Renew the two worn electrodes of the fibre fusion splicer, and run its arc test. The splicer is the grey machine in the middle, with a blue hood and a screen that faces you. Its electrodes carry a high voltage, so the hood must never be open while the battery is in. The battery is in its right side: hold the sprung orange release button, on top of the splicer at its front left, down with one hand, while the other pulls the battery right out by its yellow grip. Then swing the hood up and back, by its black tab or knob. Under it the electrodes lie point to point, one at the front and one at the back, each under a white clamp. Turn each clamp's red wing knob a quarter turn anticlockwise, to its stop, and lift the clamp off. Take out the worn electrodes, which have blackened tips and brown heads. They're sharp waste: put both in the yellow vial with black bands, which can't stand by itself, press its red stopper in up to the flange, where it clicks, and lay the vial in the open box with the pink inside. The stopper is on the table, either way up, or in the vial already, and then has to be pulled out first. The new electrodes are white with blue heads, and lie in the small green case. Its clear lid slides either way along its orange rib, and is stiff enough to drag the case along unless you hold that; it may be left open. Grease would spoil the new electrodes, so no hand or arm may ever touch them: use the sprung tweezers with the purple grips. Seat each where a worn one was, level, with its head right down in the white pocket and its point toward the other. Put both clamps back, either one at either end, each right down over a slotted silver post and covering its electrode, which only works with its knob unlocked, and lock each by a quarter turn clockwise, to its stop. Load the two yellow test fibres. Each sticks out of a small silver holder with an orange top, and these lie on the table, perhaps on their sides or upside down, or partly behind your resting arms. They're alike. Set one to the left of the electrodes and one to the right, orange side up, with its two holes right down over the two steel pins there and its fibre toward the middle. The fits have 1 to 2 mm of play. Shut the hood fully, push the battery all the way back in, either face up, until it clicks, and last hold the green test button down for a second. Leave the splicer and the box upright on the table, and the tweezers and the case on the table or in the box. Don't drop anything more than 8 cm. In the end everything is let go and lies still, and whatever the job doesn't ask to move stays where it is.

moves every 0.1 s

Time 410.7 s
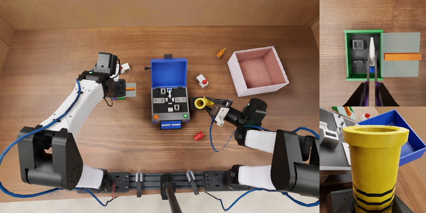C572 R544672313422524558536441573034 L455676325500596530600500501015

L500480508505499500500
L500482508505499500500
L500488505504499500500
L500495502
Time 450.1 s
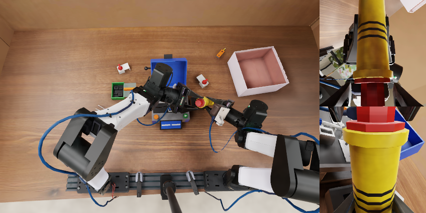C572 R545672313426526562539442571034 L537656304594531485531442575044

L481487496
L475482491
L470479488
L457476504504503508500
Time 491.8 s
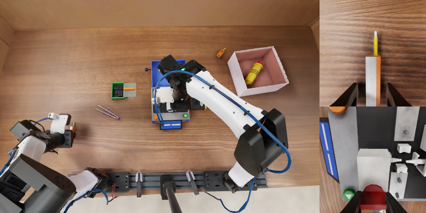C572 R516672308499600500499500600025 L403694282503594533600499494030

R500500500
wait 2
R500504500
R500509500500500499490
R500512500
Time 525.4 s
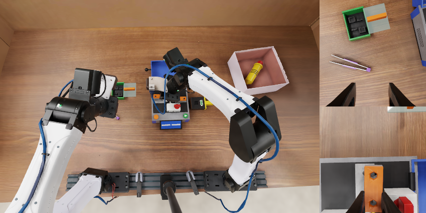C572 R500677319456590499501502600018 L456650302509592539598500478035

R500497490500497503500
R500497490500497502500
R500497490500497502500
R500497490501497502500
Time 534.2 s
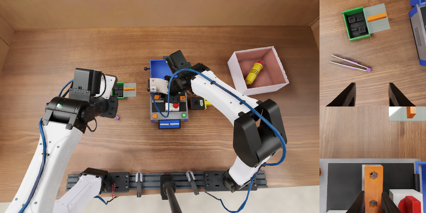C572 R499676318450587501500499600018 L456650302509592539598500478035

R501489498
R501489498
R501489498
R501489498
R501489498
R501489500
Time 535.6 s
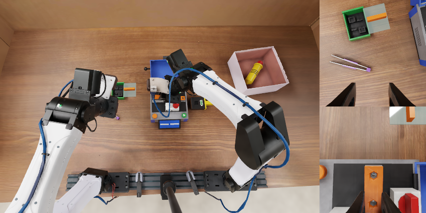C572 R499674318449586501500499600018 L456650302509592539598500478035

hold
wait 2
R499502500500500494500
R499504501500500488500
R500507503501501483500
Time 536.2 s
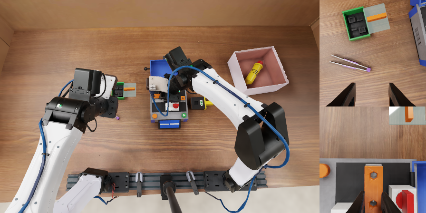C572 R499670318453588501499499600018 L456650302509592539598500478035

R500515503499501480500
R503523502498502483500
R505524504499503488500
R505521502499503492500
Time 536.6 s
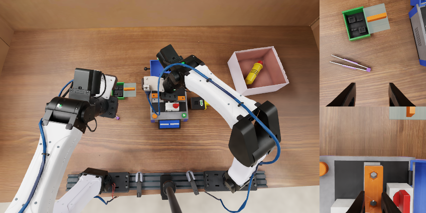C572 R498671318464593501499498600018 L456650302509592539598500478035

R504518501498502494500
R503518499497501495500
R502518499497501495500
R501515499498501496500
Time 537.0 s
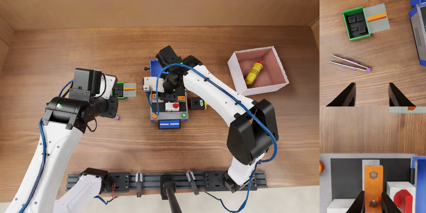C572 R499673318467594501500499600018 L456650302509592539598500478035

R501509499499501497500
R501504499
R500502500
R500502499
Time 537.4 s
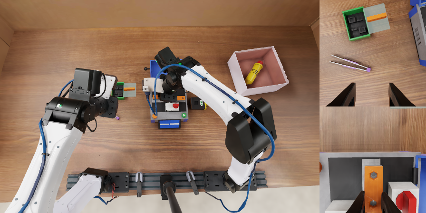C572 R499675318468595501501500600018 L456650302509592539598500478035

R500502499
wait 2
R499503498499499501500
R498504498
R498505497
R498506497
R499505497
R500506496
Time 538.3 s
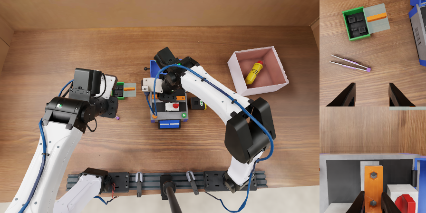C572 R499675319468595501501499600018 L456650302509592539598500478035

R500505496
R500505496
R500505496
R500504496
R500504495
R500503496
R500501498
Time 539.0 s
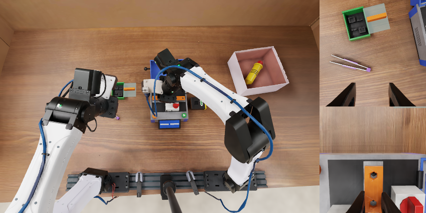C572 R499677318468595500500500600018 L456650302509592539598500478035

hold
hold
hold
hold
R500502501500500505500
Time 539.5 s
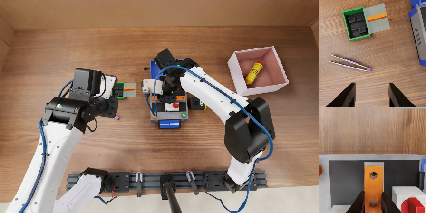C572 R498677318467594500500500600018 L456650302509592539598500478035

R500505501500501509500
R502506498499501511500
R500500500500500500500
R500500500500500500500
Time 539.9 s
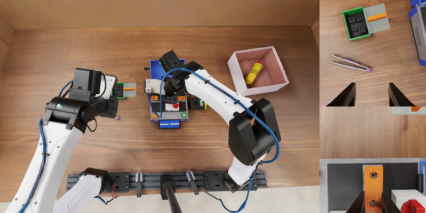C572 R498677318460592500501500600018 L456650302509592539598500478035

R499499502
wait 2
R497488505503500502500
R494477509506500504500
R494475508506500504500
R494474508506500504500
R495469508506500504500
R495464508506500504500
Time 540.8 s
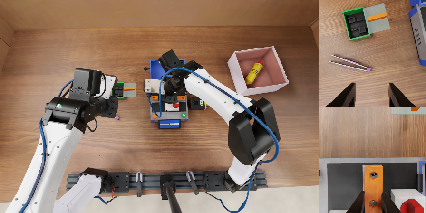C572 R498677318460592500501500600018 L456650302509592539598500478035

R497476504503500502500
R500489500501500500500
R500491500
R499491501
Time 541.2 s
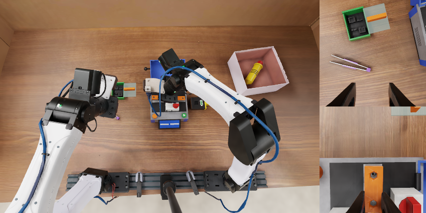C572 R498676318461592500501500600018 L456650302509592539598500478035

R499490501
R499490501
R499490501
R499490501
R499490502
R499490503
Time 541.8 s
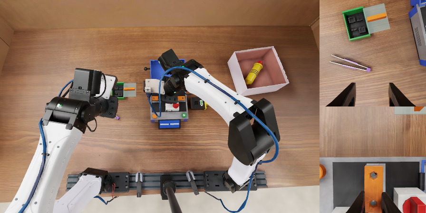C572 R498676317461592499501502600018 L456650302509592539598500478035

R499490504
R499491504
R499492503
R500495502
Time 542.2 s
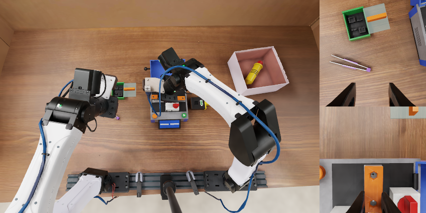C572 R498674318460592501501500600018 L456650302509592539598500478035

R501498501
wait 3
R502504500499500503500
R504508499498501506500
R504510498498500506500
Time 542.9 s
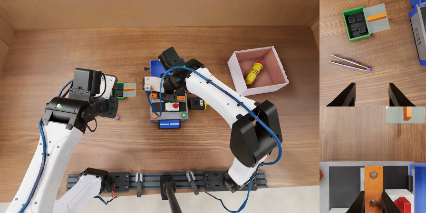C572 R497673319458590503501497600018 L456650302509592539598500478035

R506513494496500503500
R505512495496500502500
R504510496497500501500
R504509496497500501500
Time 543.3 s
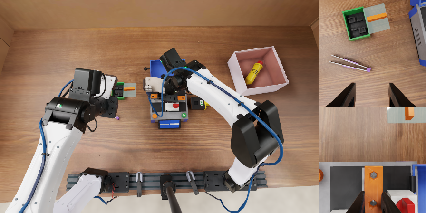C572 R497674318456590502501498600018 L456650302509592539598500478035

R505509496497500501500
R505509496497500501500
R505509496497500501500
R504507497
R502504498
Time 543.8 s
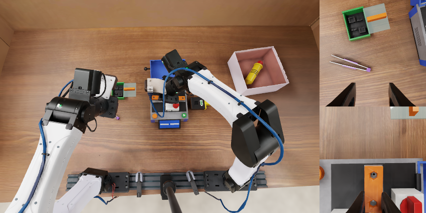C572 R498675318456590500501500600018 L456650302509592539598500478035

R501503499
R500502499
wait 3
R501502501
R502504502500501499500
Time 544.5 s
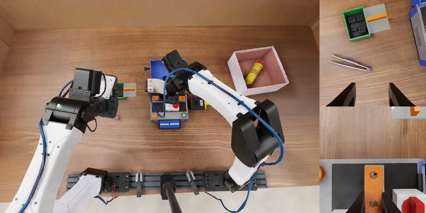C572 R498676317455589500501501600018 L456650302509592539598500478035

R502505502
R502505501
R502505501
R502505500
R502504501
R502504500
R502504501
R501504500
R501503500
R501503500
R501503500
R501503500
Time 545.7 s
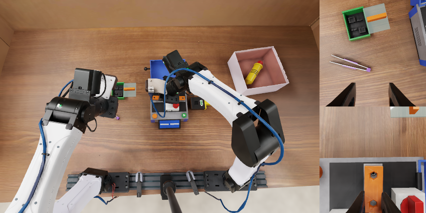C572 R499676318455589501501500600018 L456650302509592539598500478035

R501503500
R501503500
R500503500
R500503500
R500502500
hold
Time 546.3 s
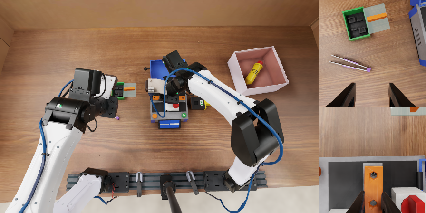C572 R499677318456590500502500600018 L456650302509592539598500478035

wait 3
R500503500
R500506500
R500507500
R500509499
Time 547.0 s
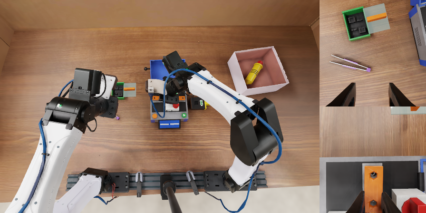C572 R499678318456590500502500600018 L456650302509592539598500478035

R501509499
R500508499
R500505499
R500500500
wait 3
R500502500
R500503500
R500505500500500499500
R500507499
R500507499
R500507499
R500507499
R500507499
R500507499
R501507499
R501507499
R500506499
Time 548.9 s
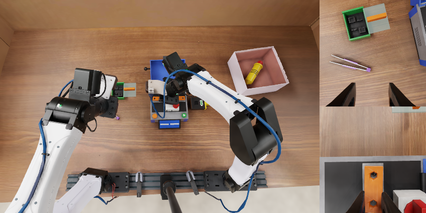C572 R499679318456590500502500600018 L456650302509592539598500478035

R501506499500500499514
R500507499500500499509
R501506498
hold
